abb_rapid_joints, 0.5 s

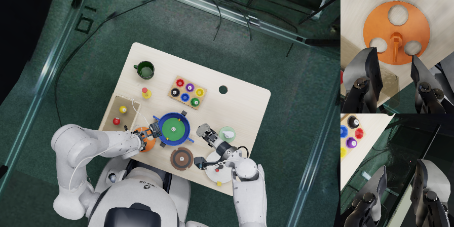R joints -99 68 87 -120 -55 13 -40, 405 -123 369, 36 79 -50, 21 45 87, 29. L joints 134 84 -116 -132 -54 12 -5, 278 106 117, 16 -16 -98, -72 -69 -1, 34. Camera 334 -13 1535, 8 3 -100, 34 -94 0
T_ROB_R: MoveAbsJ [-98.6,67.6,87.1,-120.2,-55.0,13.4,-40.0], vmax, fine, tool0;
T_ROB_R: g_MoveTo 28.7;
T_ROB_L: MoveAbsJ [134.4,84.1,-116.3,-132.2,-54.1,11.6,-5.0], vmax, fine, tool0;
T_ROB_L: g_MoveTo 33.7;

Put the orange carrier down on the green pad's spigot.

T_ROB_R: g_MoveTo 29.9;
T_ROB_L: MoveAbsJ [133.7,83.1,-114.5,-133.9,-49.2,10.2,-5.8], vmax, fine, tool0;
T_ROB_L: g_MoveTo 34.6;
